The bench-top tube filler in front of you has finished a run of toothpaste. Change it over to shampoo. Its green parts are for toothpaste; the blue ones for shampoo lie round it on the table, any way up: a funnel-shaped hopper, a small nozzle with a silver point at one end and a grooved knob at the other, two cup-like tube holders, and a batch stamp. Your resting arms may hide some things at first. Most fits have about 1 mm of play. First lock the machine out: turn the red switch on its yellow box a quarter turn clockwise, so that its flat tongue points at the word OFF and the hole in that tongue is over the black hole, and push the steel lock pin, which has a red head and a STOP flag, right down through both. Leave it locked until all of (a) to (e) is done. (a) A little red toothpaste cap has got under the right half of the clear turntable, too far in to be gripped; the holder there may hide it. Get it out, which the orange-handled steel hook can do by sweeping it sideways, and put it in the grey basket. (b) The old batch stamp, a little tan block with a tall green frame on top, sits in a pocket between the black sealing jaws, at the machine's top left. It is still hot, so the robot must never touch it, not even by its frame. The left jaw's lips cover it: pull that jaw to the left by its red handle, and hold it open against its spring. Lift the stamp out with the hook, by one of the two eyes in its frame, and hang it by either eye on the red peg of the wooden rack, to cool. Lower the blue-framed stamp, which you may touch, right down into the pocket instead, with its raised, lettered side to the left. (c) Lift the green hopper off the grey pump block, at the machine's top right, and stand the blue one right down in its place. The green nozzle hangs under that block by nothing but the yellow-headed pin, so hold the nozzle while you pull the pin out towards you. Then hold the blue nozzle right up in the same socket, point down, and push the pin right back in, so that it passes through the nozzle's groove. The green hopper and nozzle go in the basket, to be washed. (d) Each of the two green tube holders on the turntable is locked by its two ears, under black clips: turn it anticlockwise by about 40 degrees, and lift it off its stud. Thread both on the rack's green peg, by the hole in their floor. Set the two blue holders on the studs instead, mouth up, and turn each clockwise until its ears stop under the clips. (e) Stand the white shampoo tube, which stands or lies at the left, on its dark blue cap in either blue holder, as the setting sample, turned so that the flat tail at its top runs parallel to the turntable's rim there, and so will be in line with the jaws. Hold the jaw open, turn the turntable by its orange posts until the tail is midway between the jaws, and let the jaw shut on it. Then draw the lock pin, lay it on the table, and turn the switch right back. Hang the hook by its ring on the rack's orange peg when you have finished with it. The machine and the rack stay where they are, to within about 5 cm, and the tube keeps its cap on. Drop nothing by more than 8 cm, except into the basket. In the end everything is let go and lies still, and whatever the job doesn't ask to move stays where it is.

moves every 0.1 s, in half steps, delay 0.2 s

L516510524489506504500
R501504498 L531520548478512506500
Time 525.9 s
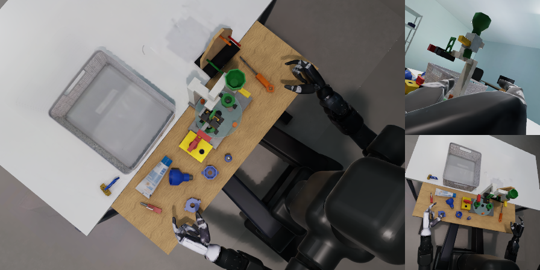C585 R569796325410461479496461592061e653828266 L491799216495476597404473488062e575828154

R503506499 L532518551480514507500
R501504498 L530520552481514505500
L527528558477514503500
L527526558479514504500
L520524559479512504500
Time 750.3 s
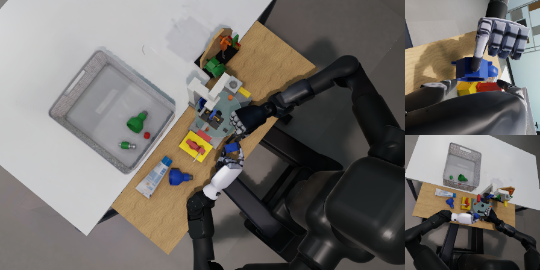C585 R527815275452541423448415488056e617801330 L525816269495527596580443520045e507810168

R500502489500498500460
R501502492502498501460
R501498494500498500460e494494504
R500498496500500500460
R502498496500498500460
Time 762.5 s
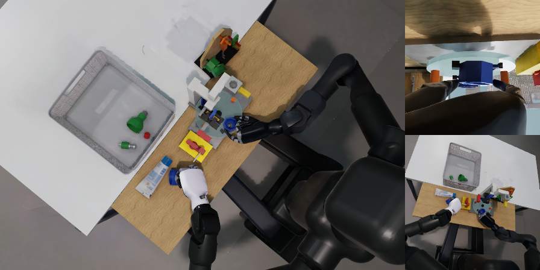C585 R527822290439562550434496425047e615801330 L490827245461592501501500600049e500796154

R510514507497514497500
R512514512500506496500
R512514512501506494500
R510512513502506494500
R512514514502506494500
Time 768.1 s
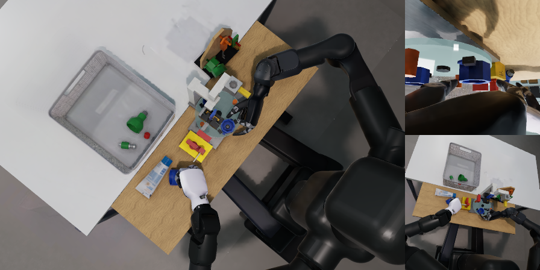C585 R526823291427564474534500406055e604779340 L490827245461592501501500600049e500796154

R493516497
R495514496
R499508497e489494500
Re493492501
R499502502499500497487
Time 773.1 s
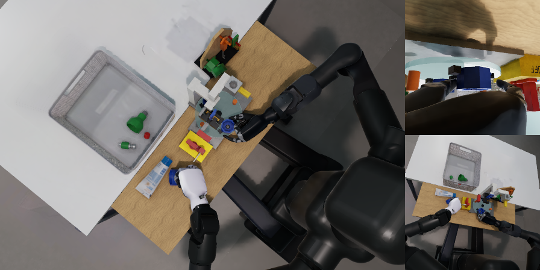C585 R526823288426564522470498405055e616790338 L488829246460592502501499600049e500797154

R513468501 L493532495
R506486502 L499516497
R502500505 L503504499
R500502504 L502502501500502500460
L502502501500502500460
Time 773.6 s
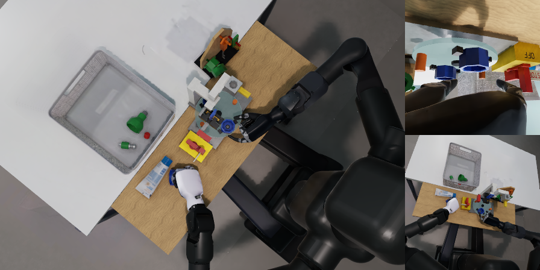C585 R528817288425563522470498405055e618786340 L486835245461592501502500600049e502798153

L502502501500502500479
L502500501500500500479
L500500500500500500479
L498488499
L498476499
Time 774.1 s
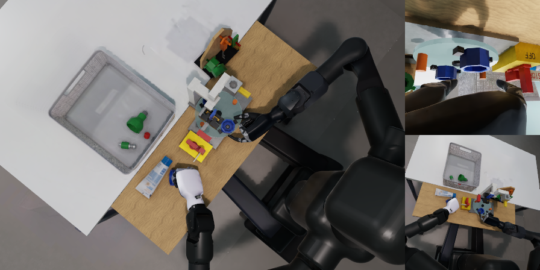C585 R528817288426563522470498405055e618786340 L486835245461592501503500600026e501798153

L497472501
L493474501
L493476501
L494478499
L496476500
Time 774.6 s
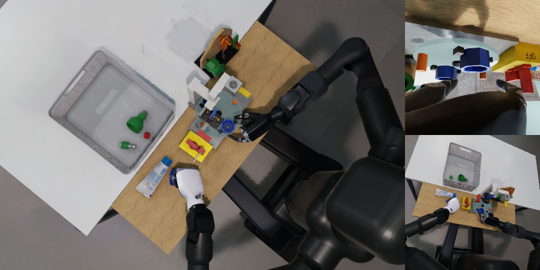C585 R528817288426563522470498405055e618786340 L487832245462592501503500600026e500796153

L495476502
L495476502
L493482501
L494488499
L496492500
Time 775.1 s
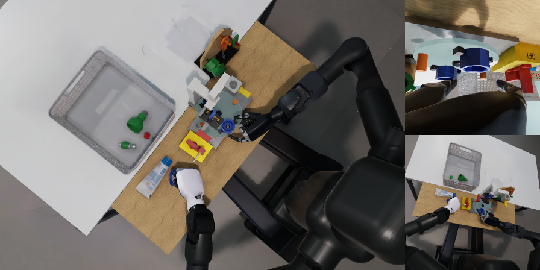C585 R528817288426563522470498405055e618786340 L487828245461592501503500600026e499795153

L496494500
L496494500
L496494500
L497494501
L497496501
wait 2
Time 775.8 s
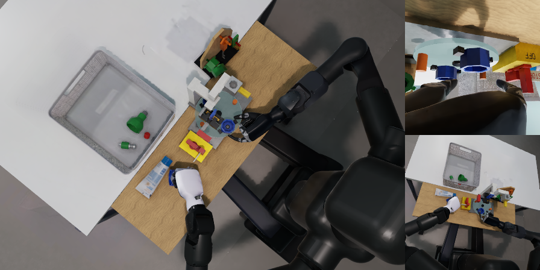C585 R528817288426563522470498405055e618785340 L486827245461592501503500600026e499794153

hold
R521464516498504499500 L504460511508510512490
R543430532494508499500 L508418523518520523490
R555406539497510503500 L513392532522526529490
R559408541498510504500 L514392532520524528490
R562404529500508504500 L516394538520526528490
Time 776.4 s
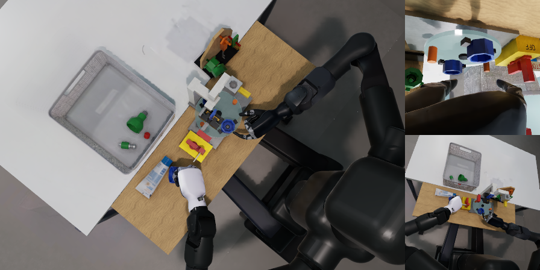C585 R535807292428566522466495406055e624777343 L488815248452586514514492599026e497791154

R561404526503506503500 L517394542520526528490
R561402520 L519398547520526528490
R562400522502500505500e582408496 L522398555522526529490e468452534
R563400525505496504500e594400484 L525404559522526529490e467450542
R565410530506496501500 L526410561520526530490
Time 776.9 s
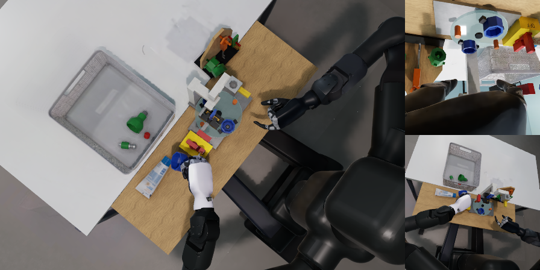C585 R549784296427565521465491407055e641757345 L492791259439569540537481591026e491783158

R562410538508498501500 L530418563518524529490
R559406545510498502500 L536424568519524528490
R559404541515502500500 L544432569519526528490e478460562
R558402536520504500500 L546436570519526528490e479454563
R536436522516504503500 L544446565517524527490
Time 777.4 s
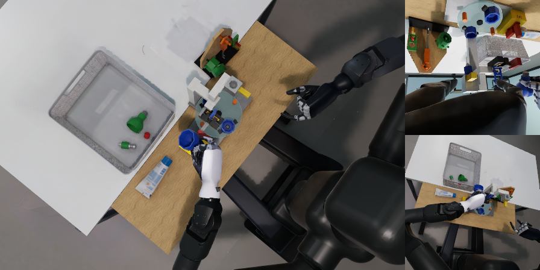C585 R565763300427566517472493404055e661736337 L500771273435544562560479577026e485775170

R512472518509506504500 L544452560516522524490
R502496505 L537470546510518517490
L538476547510518517490e494472545
L540476554513518521490e495470552
L538478549512516518490
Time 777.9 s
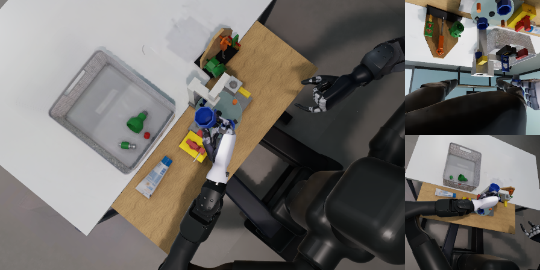C585 R569755303426564522471499404055e670727329 L508761286440523577576484563026e483770183

L539482552512516518490
L540482559514518519490
L537488555511516516490e505484554
L534492552509514515490e506482553
L531492548508514517490
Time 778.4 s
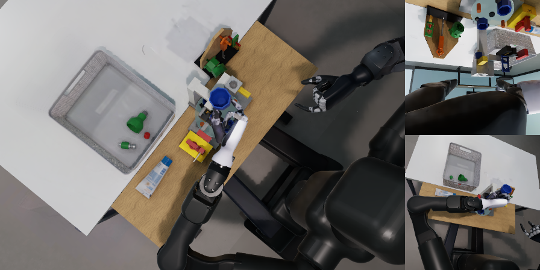C585 R569755303426564522470499404055e670727329 L516756299449505586585490551026e483766194

L529494543507512514490
L524496536506510511490
L519498528505508509490
L513508521502504505490
L512514514
